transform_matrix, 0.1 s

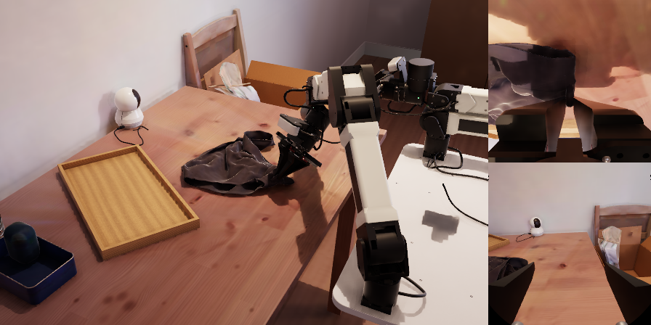R 245 -304 164, 100 -2 -6, -2 -100 -4, 88. L 318 23 34, 36 54 -76, -82 57 2, 9. Camera -82 1022 717, 38 -77 -52, -89 -45 1
right matrix: 0.061 -0.023 0.998 0.245 -0.042 -0.999 -0.020 -0.304 0.997 -0.040 -0.062 0.164; gripper: 0.088
left matrix: -0.445 -0.821 0.358 0.318 -0.621 0.571 0.537 0.023 -0.645 0.017 -0.764 0.034; gripper: 0.009

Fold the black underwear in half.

left matrix: -0.454 -0.813 0.366 0.318 -0.614 0.583 0.532 0.023 -0.645 0.017 -0.764 0.037; gripper: 0.040
